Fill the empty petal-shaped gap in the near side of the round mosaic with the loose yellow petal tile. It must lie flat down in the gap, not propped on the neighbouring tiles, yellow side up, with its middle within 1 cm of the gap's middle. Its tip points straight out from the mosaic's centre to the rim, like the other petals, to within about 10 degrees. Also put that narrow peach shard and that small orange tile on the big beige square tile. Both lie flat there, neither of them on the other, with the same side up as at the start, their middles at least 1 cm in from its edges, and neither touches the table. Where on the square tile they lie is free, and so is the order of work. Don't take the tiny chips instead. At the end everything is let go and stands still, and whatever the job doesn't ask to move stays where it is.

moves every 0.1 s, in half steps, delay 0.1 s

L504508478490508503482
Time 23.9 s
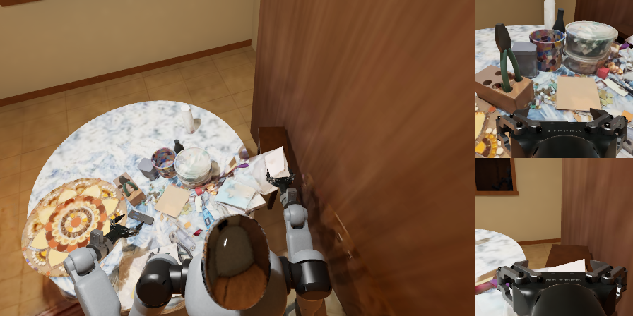C558 R554788417484525596599499517103e571787258 L382794352525559577596496472102e412763221

L508516454483516507482
L506522430466534518487
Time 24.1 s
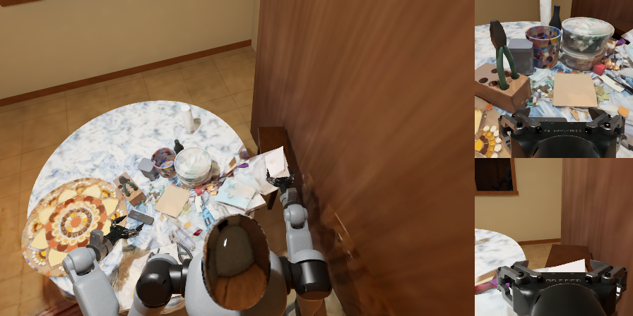C558 R554788417484525596599499517103e571787258 L383796347528564572594496466088e408759220

L509528416452550527500e362352483
L505524419451558536500e355330501
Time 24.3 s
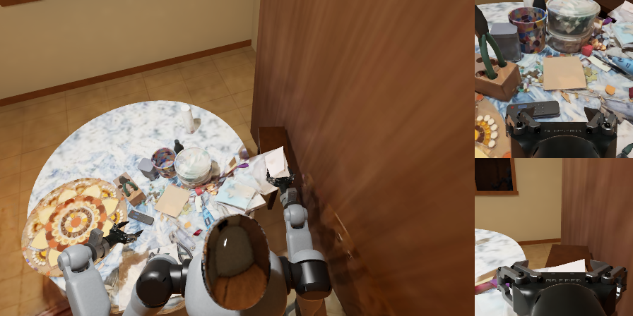C558 R554788417484525596599499517103e571787258 L384798341532574559589497455085e401751218

L511528417454562539500
L513524422464566540500
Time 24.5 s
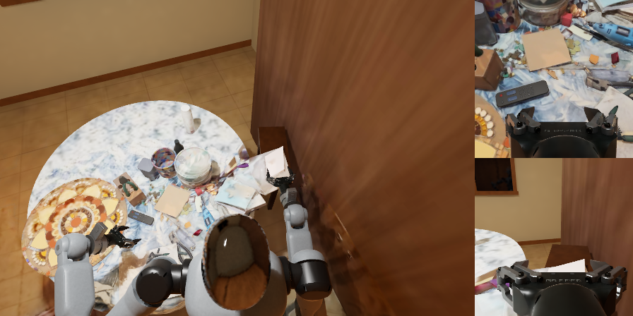C558 R554788417484525596599499517103e571787258 L384802330530590532574499433085e384732220

L514520426471568541500e434384536
L515520427478572539500e452386527
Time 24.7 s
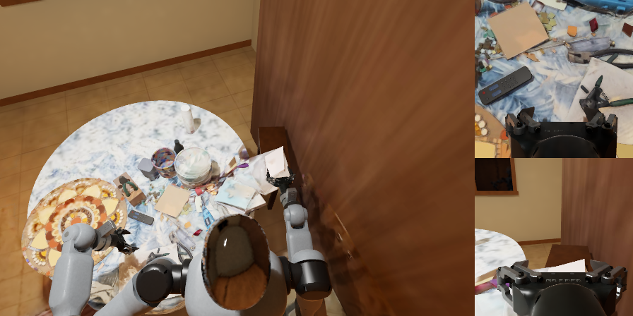C558 R554788417484525596599499517103e571787258 L385804323522596516555501417085e377720223

L515522427484578539500
L519522424492578533500
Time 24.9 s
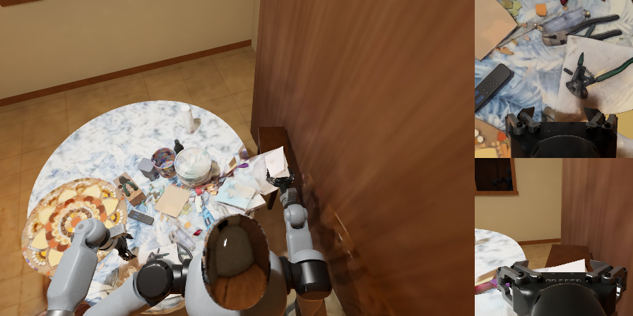C558 R554788417484525596599499517103e571787258 L385807315510599505530502405085e374711225

L524520426498580529500
L525522418501582522500
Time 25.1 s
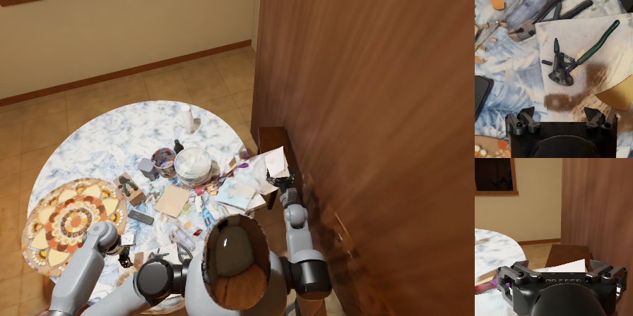C558 R554788417484525596599499517103e571787258 L386809308498600503500503400085e376705222

L530524415503584516500
L528528404503582510500e603460401
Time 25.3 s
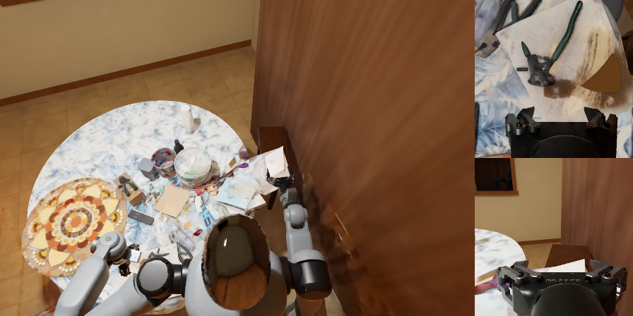C558 R554788417484525596599499517103e571787258 L387811303493600506476504403085e381701217

L531528396501584504500e631466394
L528540404500568500500
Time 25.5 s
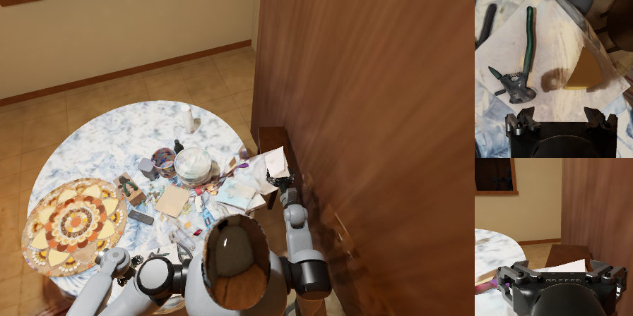C558 R554788417484525596599499517103e571787258 L390814291492599511439504421085e394694205

L527550408499558497500
L516550438497532497500e540488478
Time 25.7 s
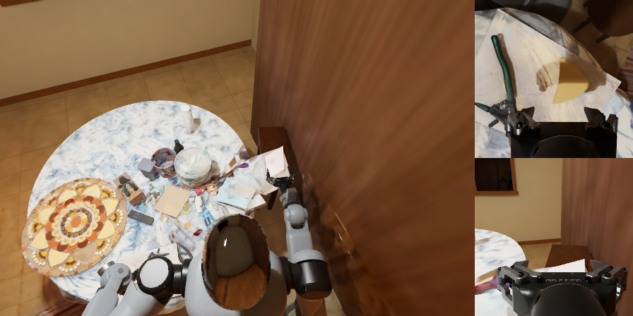C558 R554788417484525596599499517103e571787258 L393819283494599514422504437085e402691200

L507546462494508498500e510520491
L502526494
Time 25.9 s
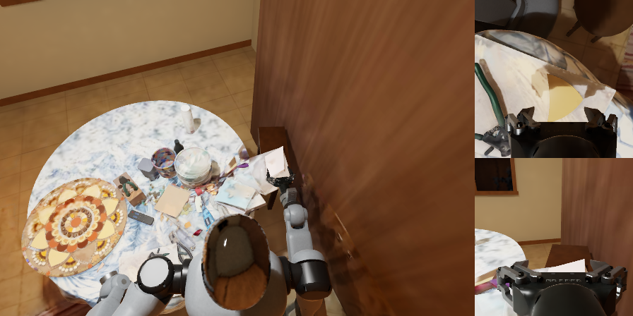C558 R554788417484525596599499517103e571787258 L394823278495599511420503440085e405691199

L501508498
hold
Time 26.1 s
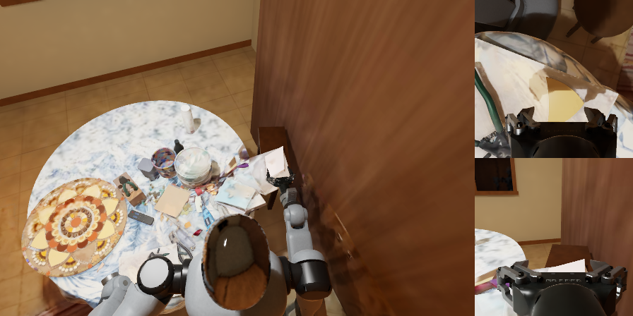C558 R554788417484525596599499517103e571787258 L394824278496599511420503440085e404692198

hold
L496504499
L494506494
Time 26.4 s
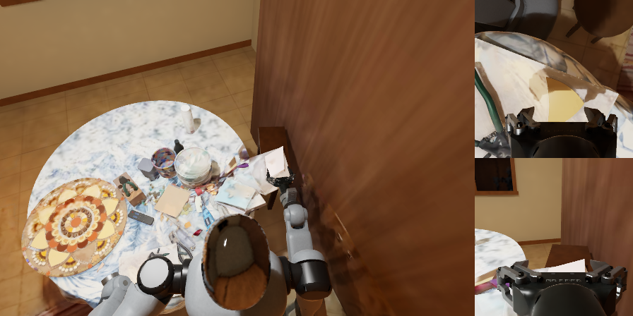C558 R554788417484525596599499517103e571787258 L394825278496599511420503440085e404692199

L493508491
L494506492
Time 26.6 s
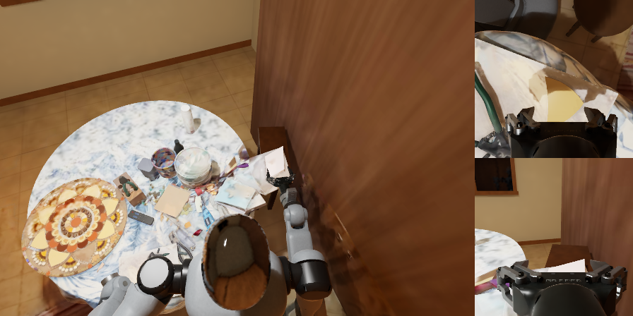C558 R554788417484525596599499517103e571787258 L393825278496599512420504440085e404692199

L494504492
L495506490
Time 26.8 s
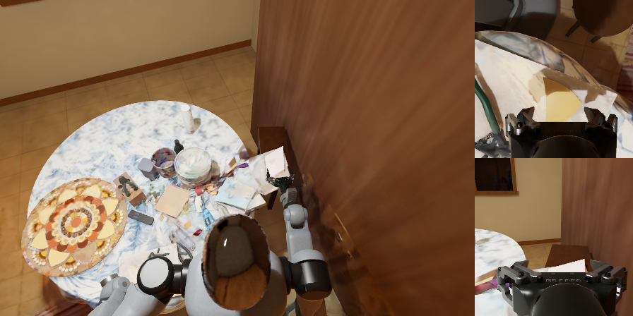C558 R554788417484525596599499517103e571787258 L393826277496599512420504440085e404692199

L493508489
L495506490
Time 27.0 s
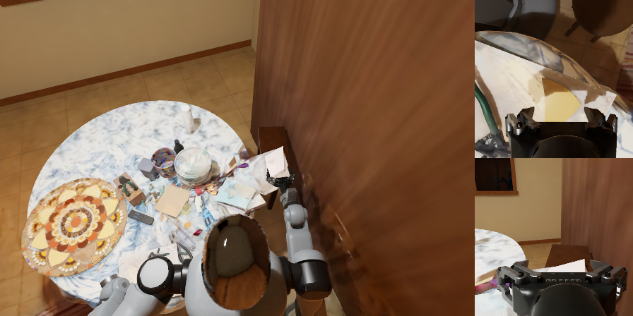C558 R554788417484525596599499517103e571787258 L393826276496599512420504440085e404692199

L496506492e508504494
L499508496e506508496
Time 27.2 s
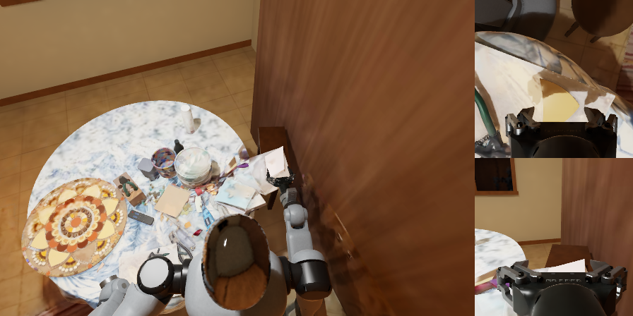C558 R554788417484525596599499517103e571787258 L392827276495599511420503440085e405692198

L501510498
L499508497
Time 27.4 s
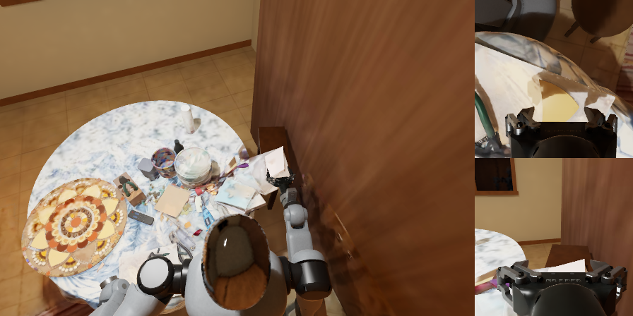C558 R554788417484525596599499517103e571787258 L392827276496599511420504440085e405693198

L498506499
L498506499
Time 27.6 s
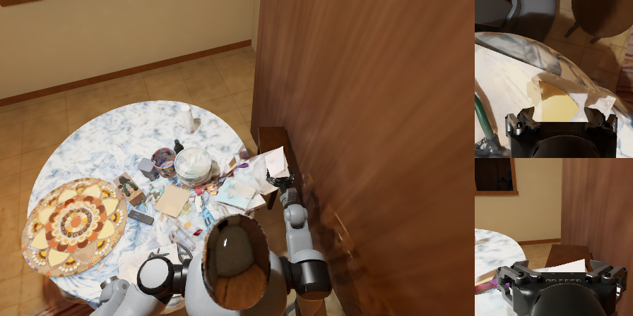C558 R554788417484525596599499517103e571787258 L392828275496599511420503440085e405693198

L498506499
L498506499
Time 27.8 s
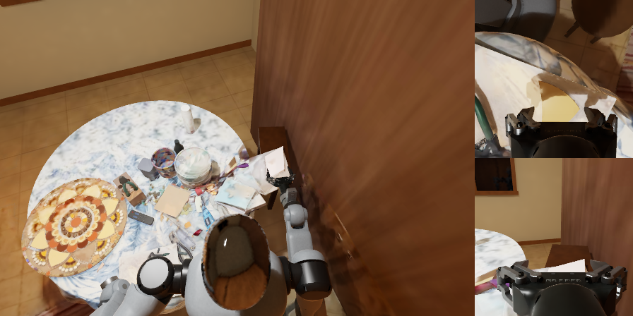C558 R554788417484525596599499517103e571787258 L392829275496599511420503440085e405694198

L500506500
L500506500
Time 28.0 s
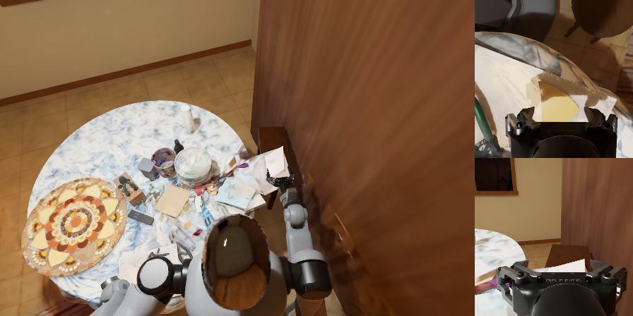C558 R554788417484525596599499517103e571787258 L392829276496599511420503440085e404694198

L498506499
L497506501
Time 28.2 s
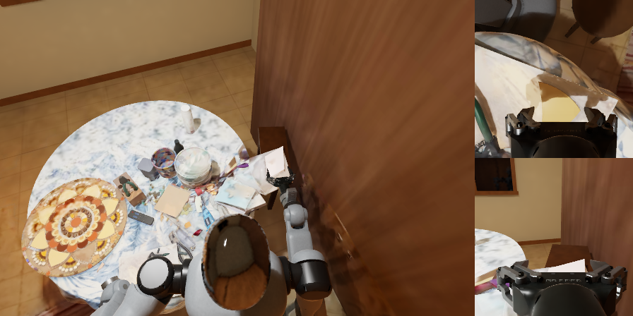C558 R554788417484525596599499517103e571787258 L393830276496599511420504440085e404694198

L500500500
hold
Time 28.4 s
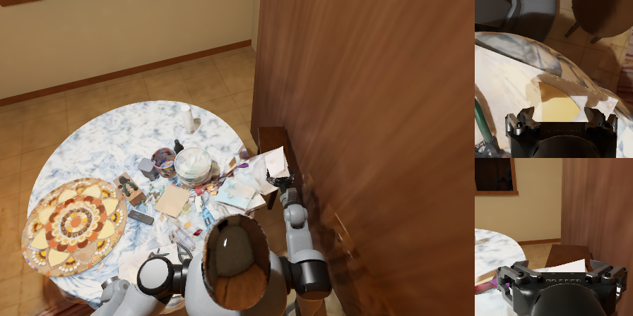C558 R554788417484525596599499517103e571787258 L393830275496599511420503440085e404695198

hold
L501498498
L501496498
L501496498
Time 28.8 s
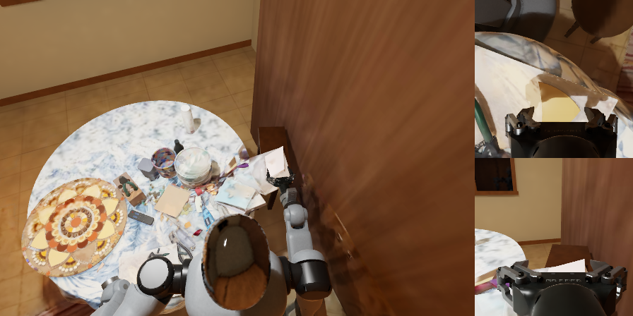C558 R554788417484525596599499517103e571787258 L393830275496599511420503440085e404694198

L500494500500500500492
L500492500500500500492
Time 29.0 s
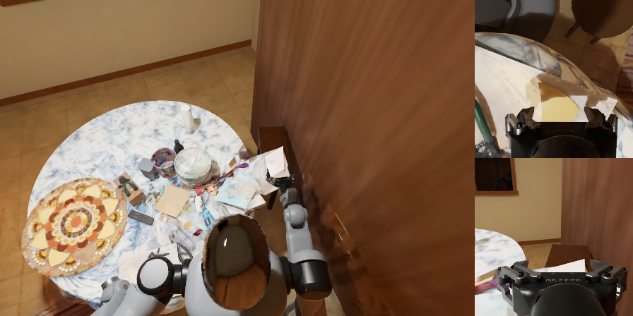C558 R554788417484525596599499517103e571787258 L393829275496599511420503440084e404694198

L500494500500500500474
L501498498500500500478
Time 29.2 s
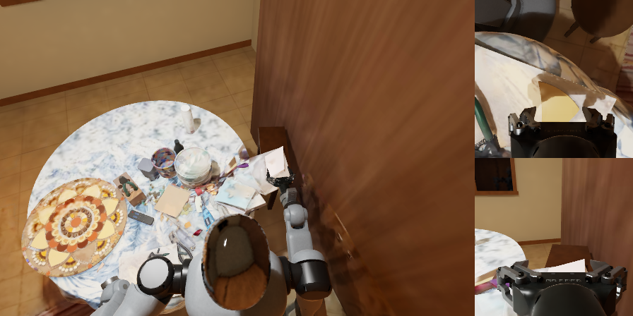C558 R554788417484525596599499517103e571787258 L392829275495599511420503440072e405694198

L501498498500500500486
L501500498500500500489
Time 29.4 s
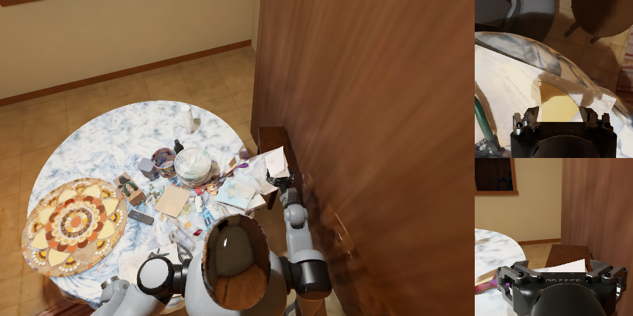C558 R554788417484525596599499517103e571787258 L392829275495599511420503440070e405693198

L500500500500500500489
L500500500500500500489
L500488500
L500478500
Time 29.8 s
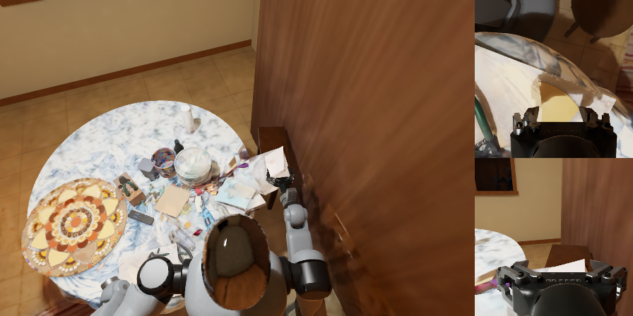C558 R554788417484525596599499517103e571787258 L392828275495599511420503440070e405693198

L502466501
L502456501
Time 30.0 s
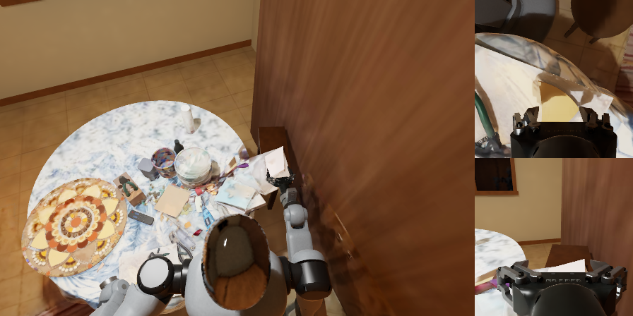C558 R554788417484525596599499517103e571787258 L393825275495599511420503440070e407690198

L501472503
L499492502
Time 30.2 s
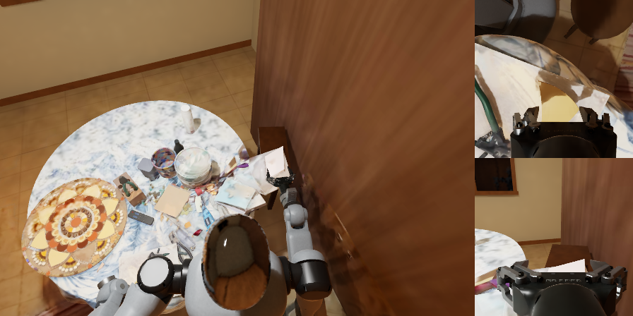C558 R554788417484525596599499517103e571787258 L393821275495599511420503440070e408688197

hold
hold
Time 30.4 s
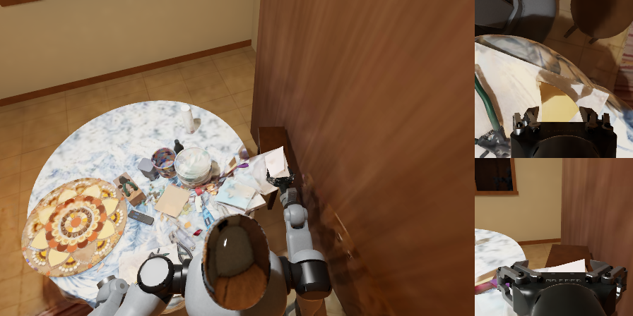C558 R554788417484525596599499517103e571787258 L393821275495599511420503440070e409688197

L481490510500480500490
L465480520500460500490
L449486531501446503490
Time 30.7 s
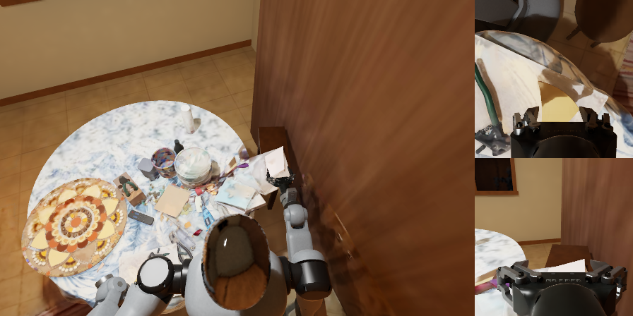C558 R554788417484525596599499517103e571787258 L390819277495599510430504429070e409692196

L444496531501436503490
L444500531501436503490
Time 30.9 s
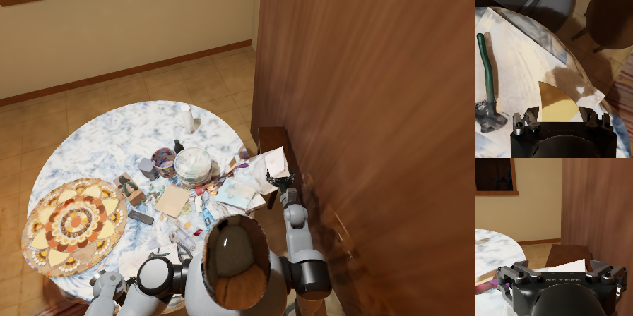C558 R554788417484525596599499517103e571787258 L385819280493599508449503414070e407698197

L448500528499436502490
L450502527499434502490e477586517
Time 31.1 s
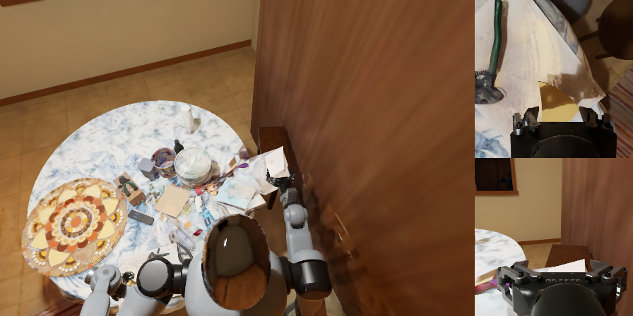C558 R554788417484525596599499517103e571787258 L380819282491599506472503404070e404706198

L450502527501436503490e473576522
L451502529502434501490
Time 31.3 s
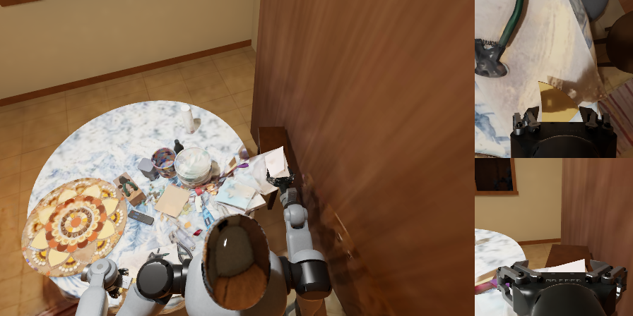C558 R554788417484525596599499517103e571787258 L375819285489599504496503400070e401713200

L448500526499434502490
L447500530499434502490e442516545
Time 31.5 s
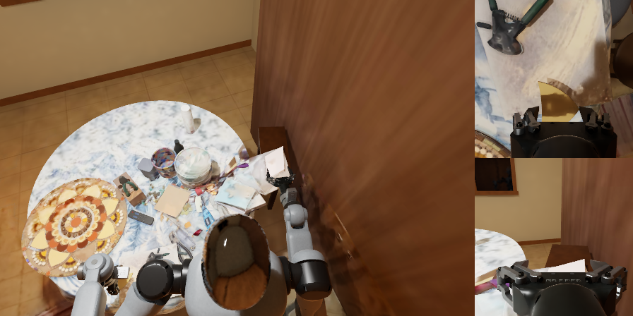C558 R554788417484525596599499517103e571787258 L369819287488599500521503402070e397718204

L446500532500434500490e434498549
L421500536499448502490
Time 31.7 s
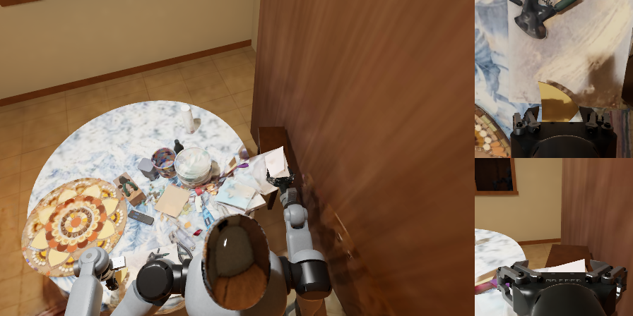C558 R554788417484525596599499517103e571787258 L366819290489599499538503408070e392719208

L407502546499458502490
L390500558499476502490e423484579
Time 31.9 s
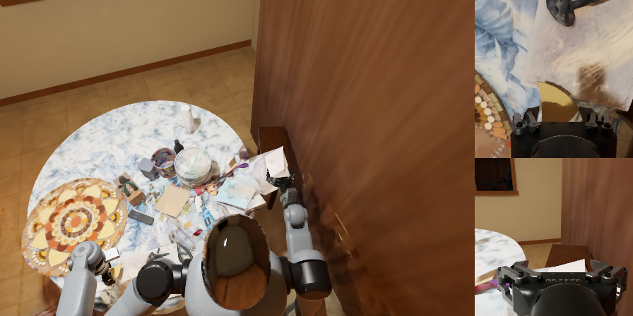C558 R554788417484525596599499517103e571787258 L356819295489599496557503418070e384720215

L382500564500492500490e418462588
L371502558
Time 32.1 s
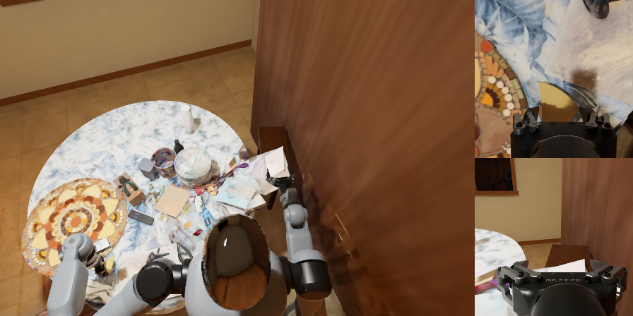C558 R554788417484525596599499517103e571787258 L345819303490599496558503419070e377718224

L374502557
L390508552e448476587
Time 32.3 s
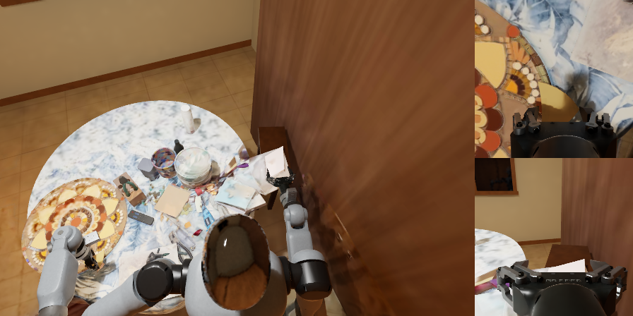C558 R554788417484525596599499517103e571787258 L336819307489599496558503419070e372717231

L404514544e455468584
L436526518
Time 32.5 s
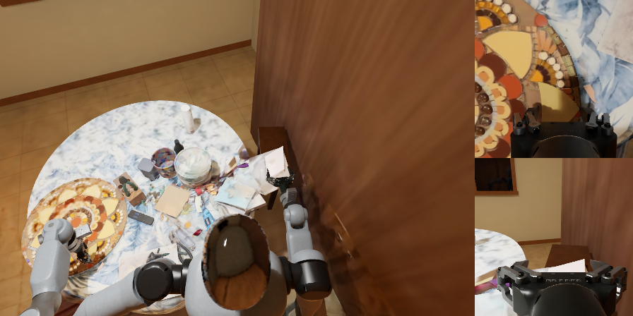C558 R554788417484525596599499517103e571787258 L324820315490599497559503419070e366714241

L465534502
L489524496
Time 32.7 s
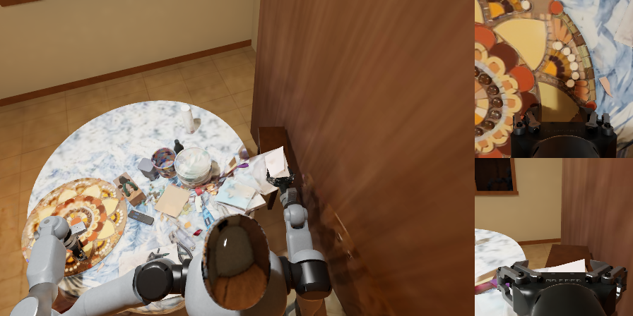C558 R554788417484525596599499517103e571787258 L320823315489599496559503420070e364713245

L494506500
L497500503
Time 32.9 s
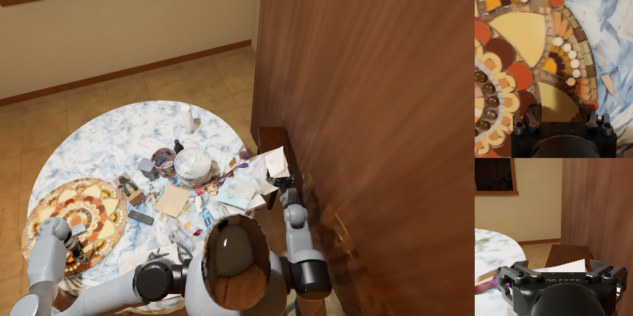C558 R554788417484525596599499517103e571787258 L319824315489599495560503420070e364713246

hold
hold
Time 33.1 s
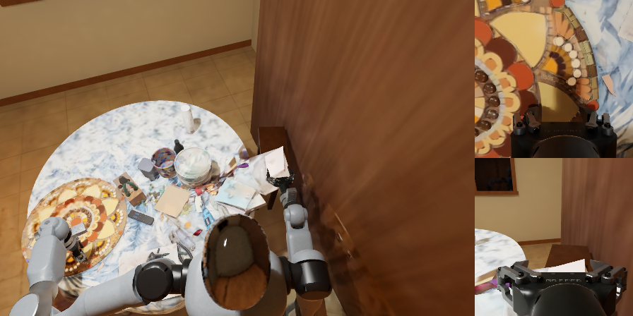C558 R554788417484525596599499517103e571787258 L319824315489599495560503420070e364713246

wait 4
L503506503
L505510504500504500490
L504510501
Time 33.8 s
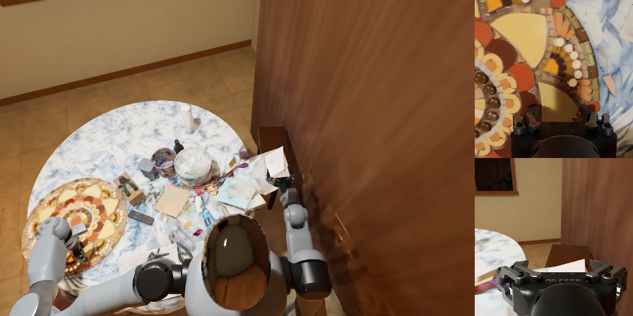C558 R554788417484525596599499517103e571787258 L319825316489599496559503419070e363713247

L502510501
L500508500
